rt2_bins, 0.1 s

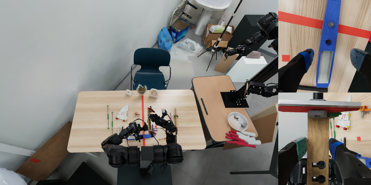R 294 -55 275, 60 68 -41, -5 -48 -87, 32. L 203 16 87, -4 -28 -96, -98 -19 9, 58. Camera -97 46 1329, 49 -3 -87, -4 -100 1

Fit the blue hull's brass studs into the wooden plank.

0 127 129 129 130 127 128 255 126 128 125 131 127 124 95
